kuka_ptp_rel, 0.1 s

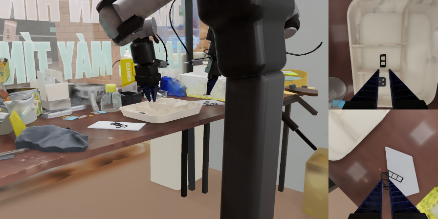R joints -11 -65 28 -131 -52 74 -85, 262 -235 59, 20 22 -96, 72 -69 -1, 15. L joints -56 37 -55 -95 65 79 119, 345 40 56, -3 -28 -96, -100 2 2, 23. Camera -508 952 285, 64 -74 -21, -76 -65 0

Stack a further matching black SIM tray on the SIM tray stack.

R: PTP_REL {A1 0.05, A2 -0.04, A3 -0.02, A4 0.04, A5 0.02, A6 -0.05, A7 -0.06}
R: GRIP(9.6)
L: GRIP(23.0)
